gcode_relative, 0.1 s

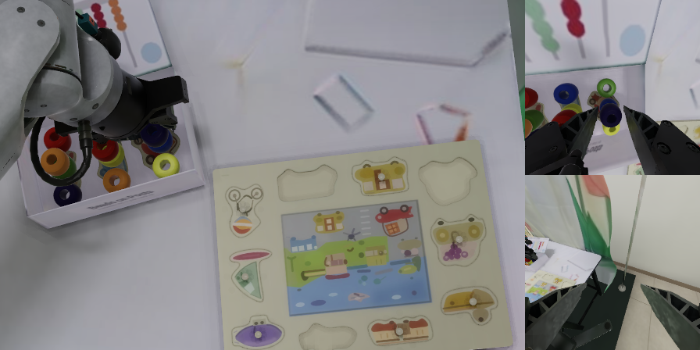R 354 -396 328, 75 31 -58, 38 -92 0, 78. L 434 238 37, 5 -15 -99, 20 -97 15, 38. Camera 154 6 858, 27 13 -95, 4 -99 -12

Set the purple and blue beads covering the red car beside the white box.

T2 G91 G1 X0.1 Y0.5 Z-2.4 A0.0 B0.0 C0.0 S37.8
